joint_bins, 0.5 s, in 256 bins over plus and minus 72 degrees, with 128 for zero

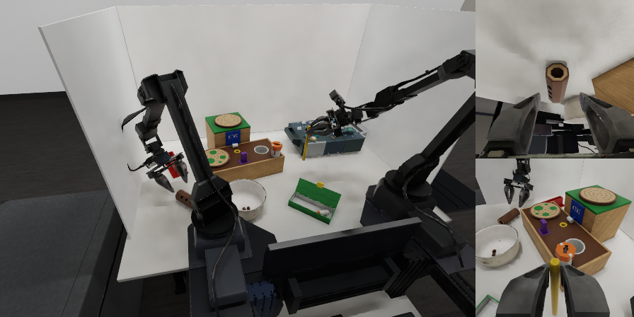R joints 2 -11 55 86 55 -129, 289 -102 234, 32 84 -44, 94 -35 2, 11. L joints 27 29 17 -9 76 -10, 274 405 75, -40 -37 -84, 66 -75 1, 59. Camera -402 323 664, 79 -17 -59, -21 -98 0

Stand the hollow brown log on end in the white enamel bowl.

128 129 128 128 129 129 0 128 128 130 128 128 128 222
